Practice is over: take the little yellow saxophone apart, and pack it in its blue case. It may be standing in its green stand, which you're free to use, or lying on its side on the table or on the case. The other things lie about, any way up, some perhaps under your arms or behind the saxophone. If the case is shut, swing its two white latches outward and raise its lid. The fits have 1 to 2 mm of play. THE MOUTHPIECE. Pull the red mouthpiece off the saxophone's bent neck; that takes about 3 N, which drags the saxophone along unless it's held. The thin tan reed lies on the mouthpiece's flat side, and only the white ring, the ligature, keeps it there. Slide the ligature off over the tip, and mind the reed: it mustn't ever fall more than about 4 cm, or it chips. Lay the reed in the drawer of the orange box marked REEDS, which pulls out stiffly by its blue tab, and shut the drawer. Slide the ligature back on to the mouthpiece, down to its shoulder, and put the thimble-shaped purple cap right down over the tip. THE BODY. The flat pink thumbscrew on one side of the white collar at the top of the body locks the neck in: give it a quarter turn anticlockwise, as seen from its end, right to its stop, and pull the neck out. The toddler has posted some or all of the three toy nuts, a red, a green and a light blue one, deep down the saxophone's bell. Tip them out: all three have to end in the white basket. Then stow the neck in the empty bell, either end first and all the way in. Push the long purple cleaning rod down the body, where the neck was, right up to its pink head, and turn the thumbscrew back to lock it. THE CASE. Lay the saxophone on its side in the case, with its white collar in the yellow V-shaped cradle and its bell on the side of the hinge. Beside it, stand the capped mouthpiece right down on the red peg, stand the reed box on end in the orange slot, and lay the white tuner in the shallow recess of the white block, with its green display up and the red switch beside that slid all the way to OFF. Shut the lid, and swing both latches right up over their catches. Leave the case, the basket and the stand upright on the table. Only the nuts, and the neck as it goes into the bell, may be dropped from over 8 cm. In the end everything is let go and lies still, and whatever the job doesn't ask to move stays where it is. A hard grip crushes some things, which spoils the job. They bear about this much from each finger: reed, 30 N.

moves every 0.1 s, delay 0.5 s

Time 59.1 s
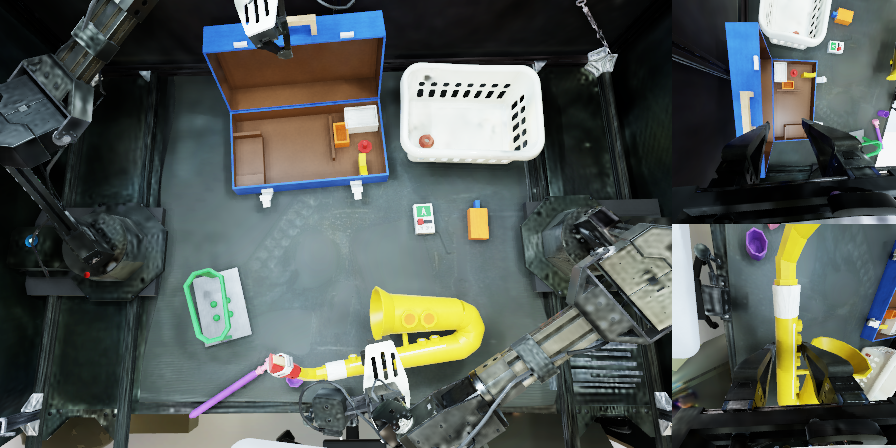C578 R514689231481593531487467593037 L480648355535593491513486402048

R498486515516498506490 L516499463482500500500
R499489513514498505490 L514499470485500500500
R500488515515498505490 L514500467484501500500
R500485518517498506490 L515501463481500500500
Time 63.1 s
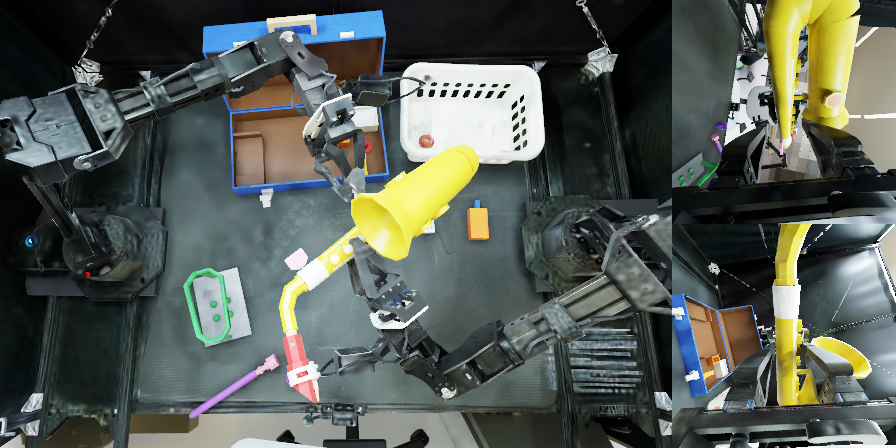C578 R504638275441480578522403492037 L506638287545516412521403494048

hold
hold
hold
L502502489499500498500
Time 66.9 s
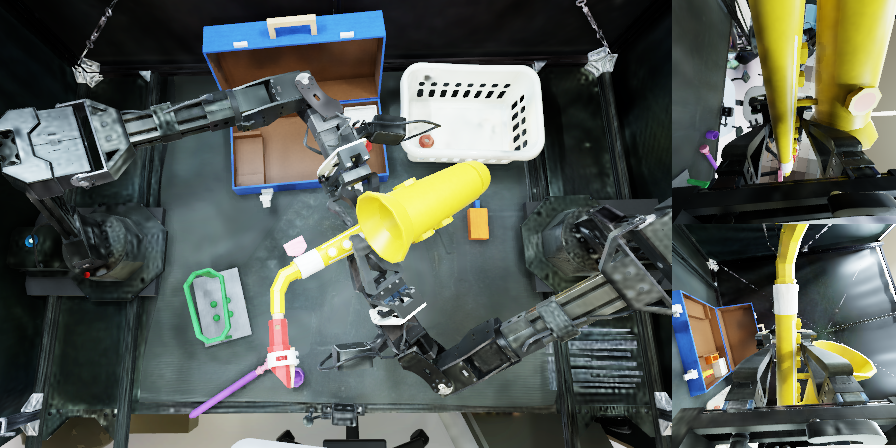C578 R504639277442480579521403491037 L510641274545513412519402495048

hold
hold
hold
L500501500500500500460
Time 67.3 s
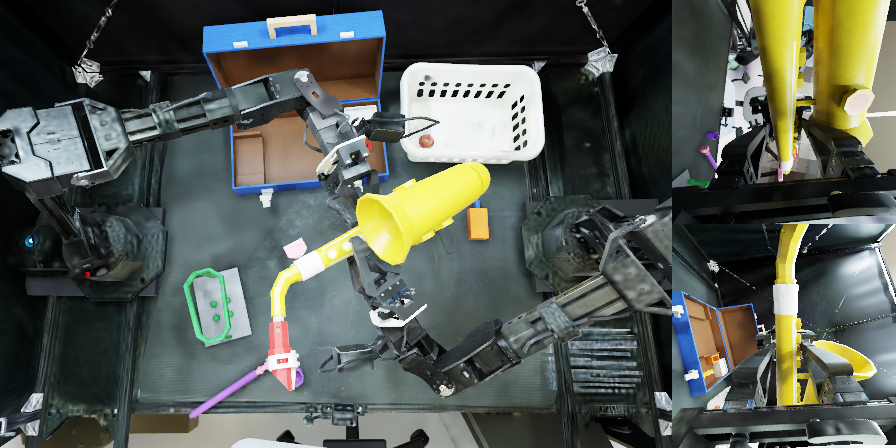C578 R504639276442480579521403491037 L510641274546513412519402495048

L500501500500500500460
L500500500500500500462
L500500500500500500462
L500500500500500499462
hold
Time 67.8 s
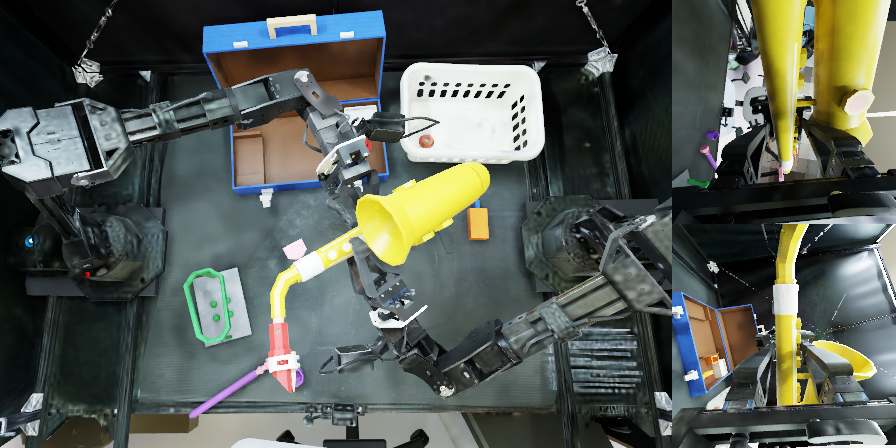C578 R504639276442479578522403491037 L510641274546513412519402495048

hold
hold
hold
R500500500500500500516
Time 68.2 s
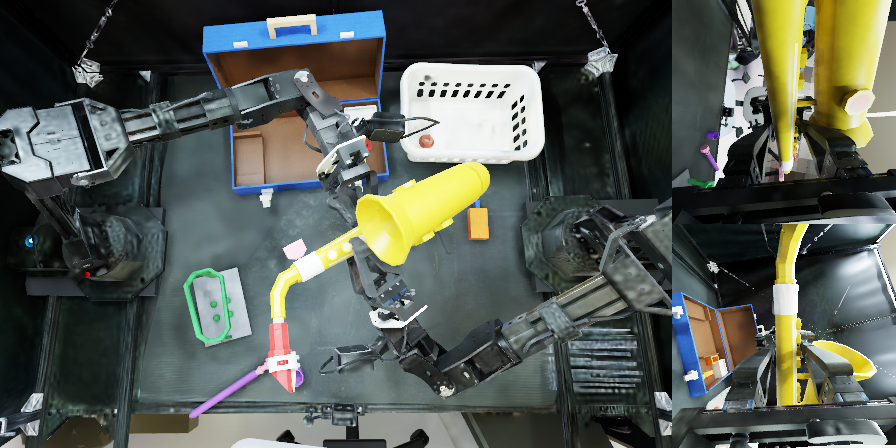C578 R504639276442479578522403490037 L510641274545513412519402495039

R500500500500500500516
R500500500499500500514
L500502501
L500502500
L499502500
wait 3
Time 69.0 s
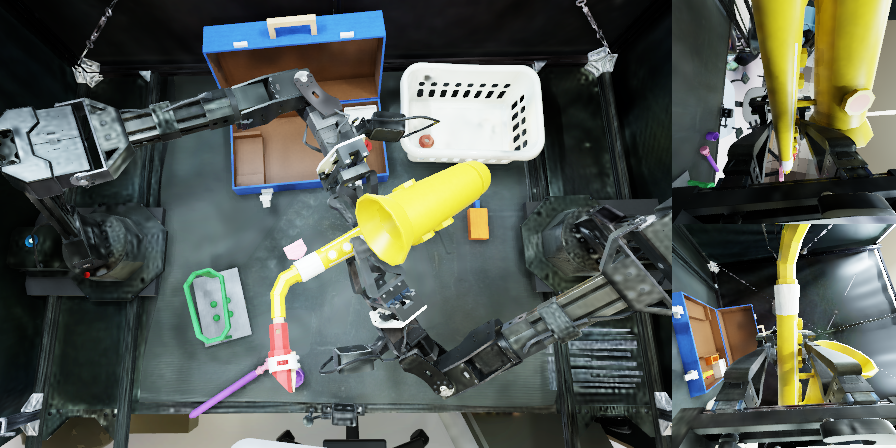C578 R504639276441479578521403490050 L510640274546512412518402496039

R506501493
R510503486
R512504481
R509504487
R507506490 L501498500
R506506492 L501498500
R506507491 L501497500
R505508492 L501497500
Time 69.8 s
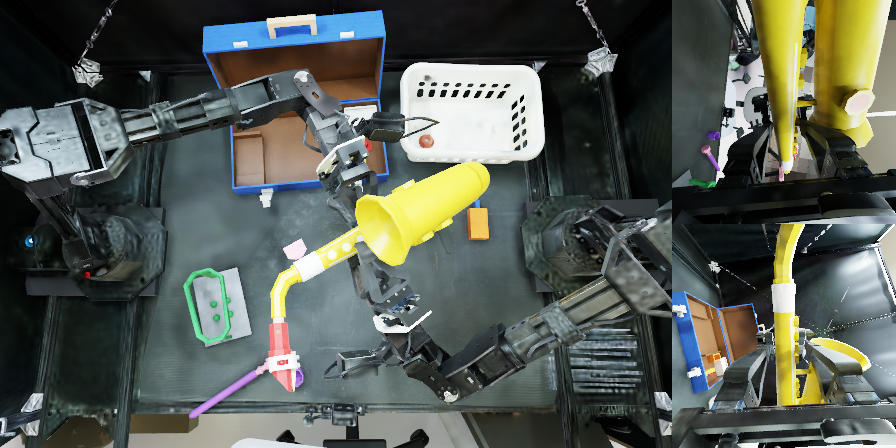C578 R506639273442480579522403491051 L510641274546513412518402495039

R505509492 L501497500
R504509492 L501498500
R504509492
R503509494
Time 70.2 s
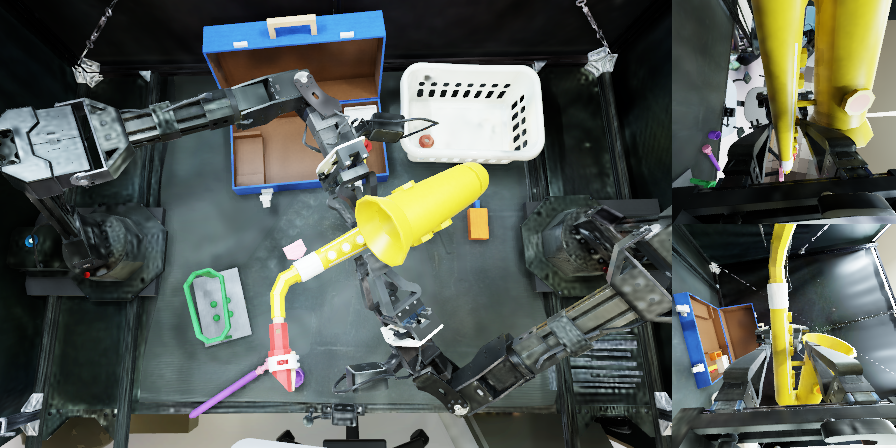C578 R509639270442479579523403491051 L510641274545514412519402495039

R502508495
R500508497
R499508498
R499508499
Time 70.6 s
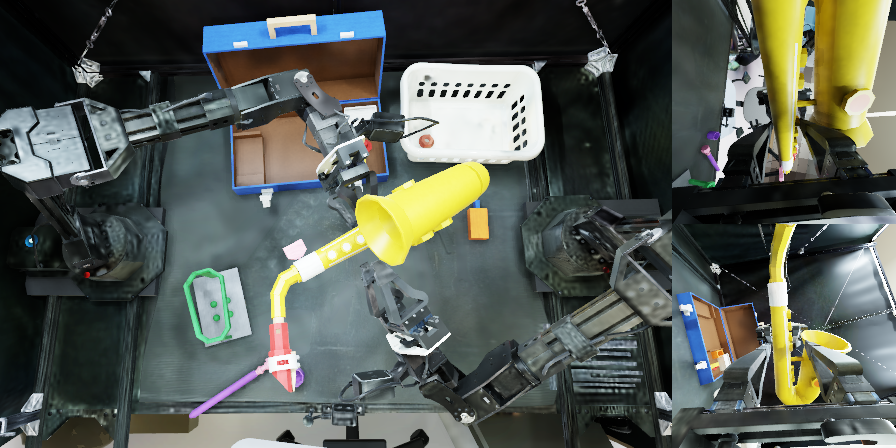C578 R510639268442479579523403492051 L510641274546513412519402495039

R499508499
R500506499
R500504499
R500503499
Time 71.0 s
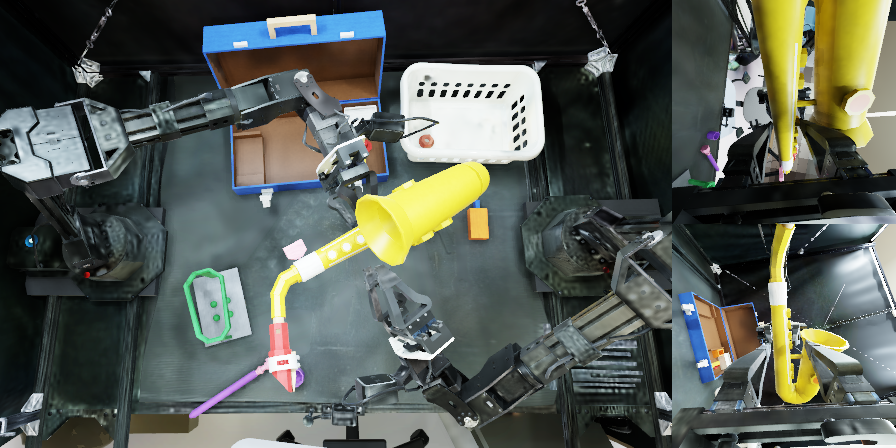C578 R511640266442479579523403492051 L510641274546513412519402495039

hold
hold
hold
hold
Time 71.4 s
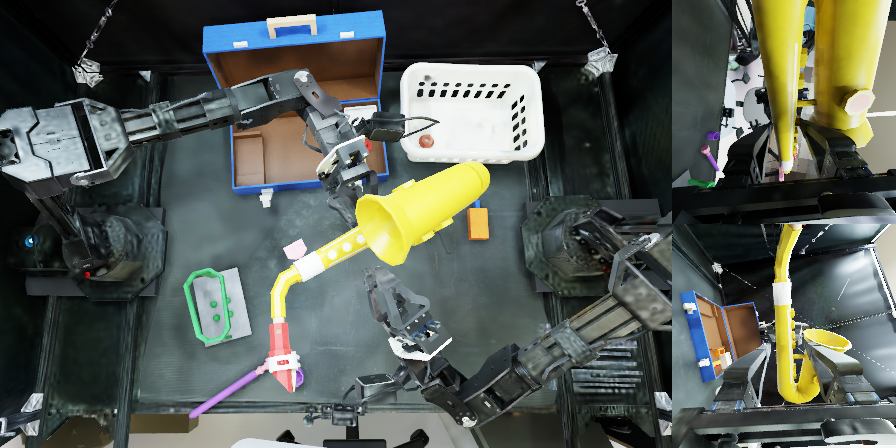C578 R511641266442480579522403491051 L510641274546513412518402495039

R502496501504500497485 L497494509497497502490
R504493501507501494485 L493487520494493504490
R506488501512501491491 L489480530489490507490
R508482501514501489500 L485475535486488508490
R506485501510500493500 L487481526489491506490
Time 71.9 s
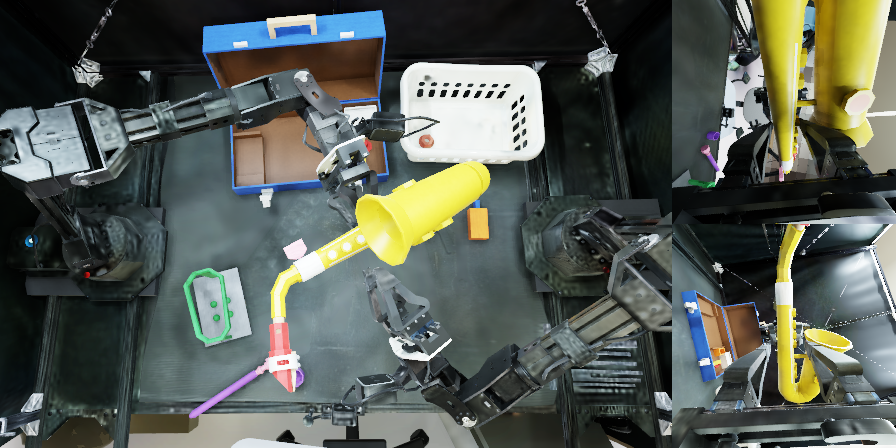C578 R511642266442480579522403491051 L510641274546513412518402495039

R507485501510500492500 L487485520488493506490
R508483501513501490500 L487487518484493508490
R509481502515501487500 L487489515481494510490
R508480501516501487500 L489492515480495510490
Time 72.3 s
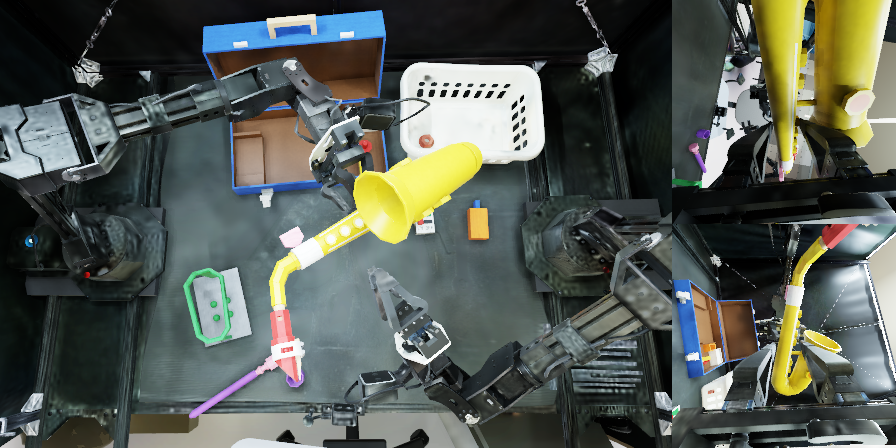C578 R512641266440477577512403480037 L509636281552508415524403506039

R508481501516500487500 L492498511479497510490
R507482501516500487500 L494501505479499510490
R507483502516500487500 L497506500479500511490
R507483502516501487500 L499511497479501512490
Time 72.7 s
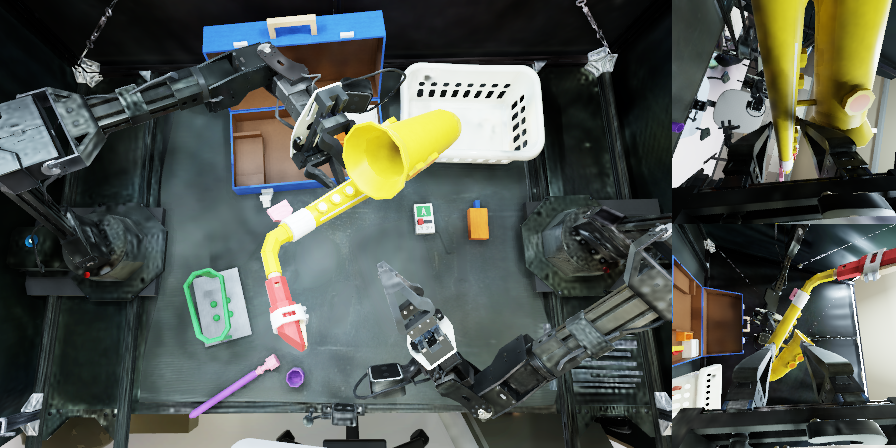C578 R515636266438473573500406465037 L505631288560499420531408524039

R506483501516501487500 L502518493478503512490
R506484501516501486500 L505523489478505513490
R505485502517500486500 L507528483478506513490
R505485502517500486500 L507531481479506514490
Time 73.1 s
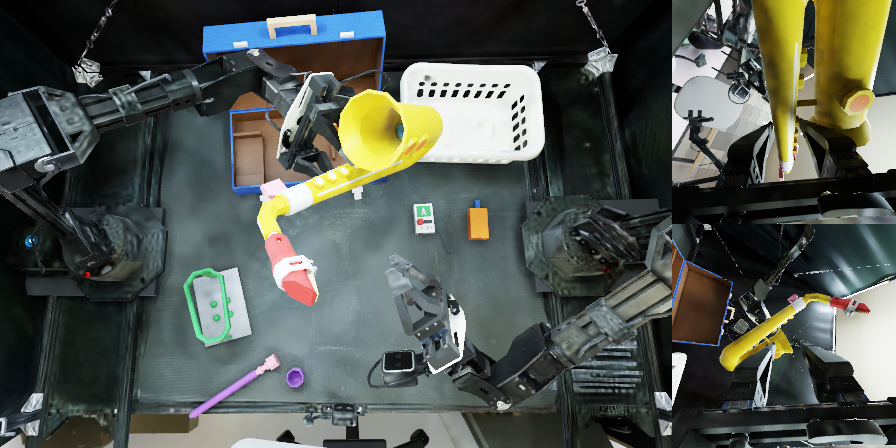C578 R517631267433470568484417447037 L503629292564486424539421547039

R504486502516501486500 L507535478479507515490
R502486502516501486500 L507538475479507515490
R501488502516501487500 L506540473480507515490
R501489503515500488500 L505540472482507514490
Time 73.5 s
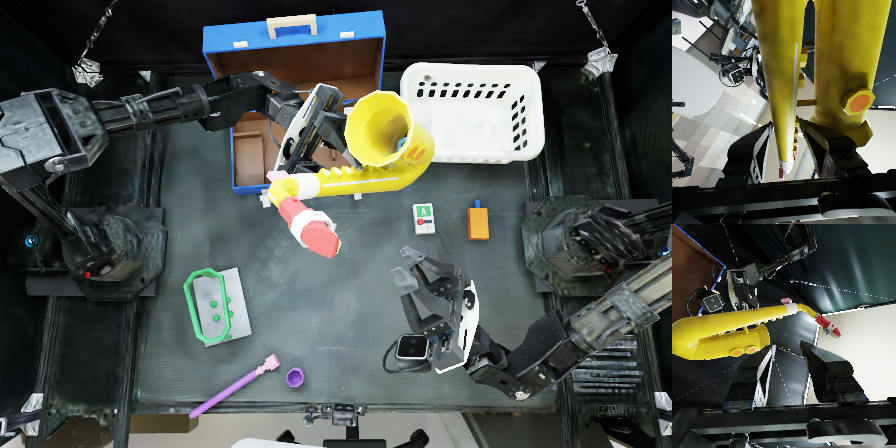C578 R519626267430468564471431434037 L504631292565477427547437562039

R500492503512500491500 L503533477487506511490
R499493503509501493500 L501529480490506510490
R498495504508502494500 L500526483491505510490
R498496505508502494500 L499525483492504509490
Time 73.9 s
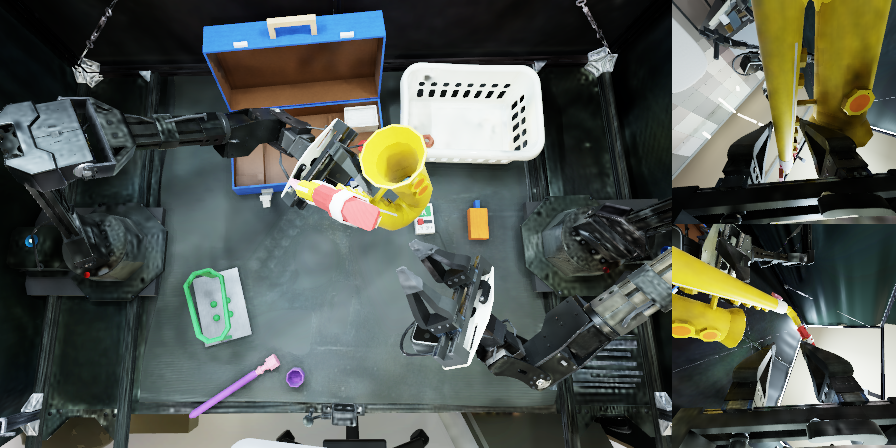C578 R520621268424469557460454421037 L508641285564467431559464572039

R499496505507501495500 L498522484493504508490
R499497505506501496500 L497519486494504507490
R499498504504501497500 L497517489495504506490
R498498504504502497500 L497516490496503505490
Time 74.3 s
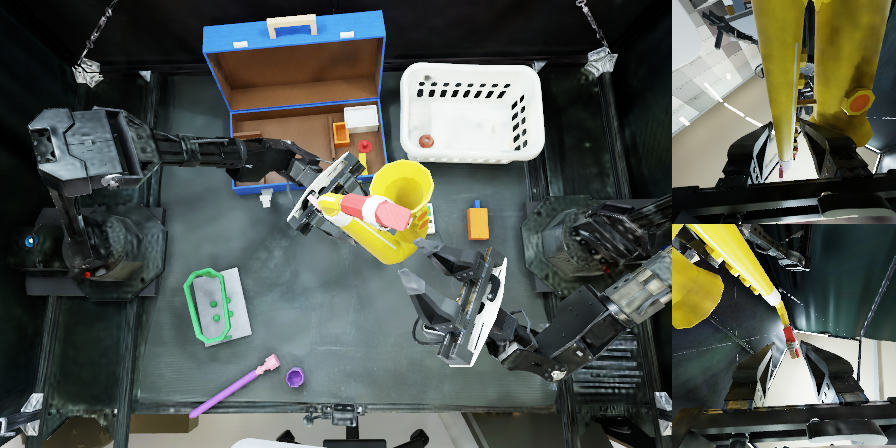C578 R521619267420469552457468416037 L510649279564464432565479573039

R498498503504502497500 L496515491496503505490
R497497505506502495500 L496512493497503504490
R495496507509502493500 L496510494498503503490
R494495508510502492500 L495508495498502503490
